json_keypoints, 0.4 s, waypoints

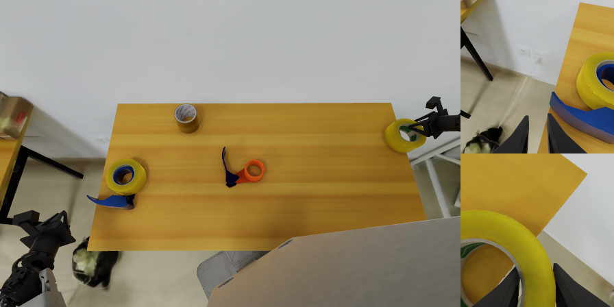R 208 -835 49, 53 9 -84, 16 -99 0, 30. L 504 421 162, 81 -17 -56, -21 -98 0, 17. Base. Head -29 68. Camera 184 24 852, 33 -18 -93, -50 -87 0
{"right": {"points": [144.2, -845.9, 149.7, 204.1, -810.3, 48.9, 212.3, -859.7, 48.8]}, "left": {"points": [406.9, 441.3, 229.3, 500.1, 403.0, 161.5, 507.6, 438.9, 161.5]}, "base": [0.0, 0.0, 0.000], "head": [-0.513, 1.192]}

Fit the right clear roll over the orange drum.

{"right": {"points": [153.7, -817.2, 226.9, 215.3, -796.1, 125.6, 218.8, -815.8, 125.6]}, "left": {"points": [406.9, 441.4, 229.2, 500.0, 402.9, 161.4, 507.5, 439.0, 161.4]}, "base": [0.0, 0.0, -0.001]}
